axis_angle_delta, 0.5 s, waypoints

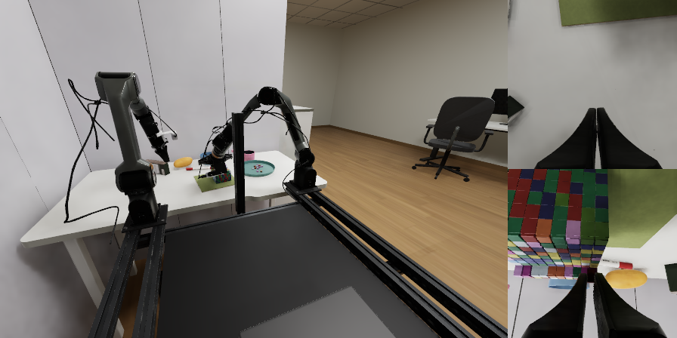R 284 27 84, 71 8 -70, -13 99 -2, 6. L 315 238 135, -1 -26 -97, -100 -5 3, 0. Camera -613 165 442, 85 -34 -39, -37 -93 0

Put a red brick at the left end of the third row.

right position: 0.3 0.2 -0.1; rotation: 0.22 0.33 -0.92 0.4; gripper: 0.2
left position: 0.0 0.0 0.0; rotation: 0.10 0.85 0.51 0.1
